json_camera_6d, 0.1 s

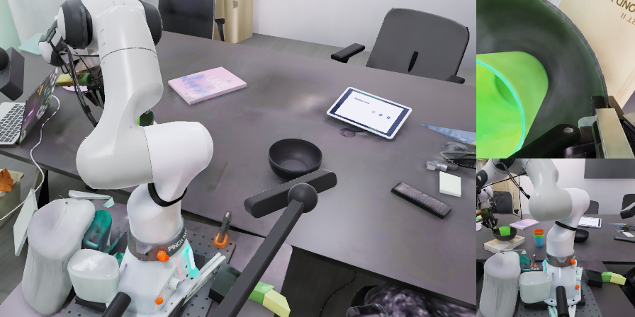R -446 -158 1489, 24 83 50, -87 -5 49, 4. Camera 899, 0 -80 -61
{"arm": {"position": [-0.446, -0.158, 1.489], "rotation": [-0.431, 0.552, -0.714, -0.870, -0.046, 0.490], "gripper": 0.004}}

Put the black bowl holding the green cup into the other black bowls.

{"arm": {"position": [-0.410, -0.200, 1.446], "rotation": [-0.432, 0.541, -0.722, -0.870, -0.038, 0.492], "gripper": 0.000}}
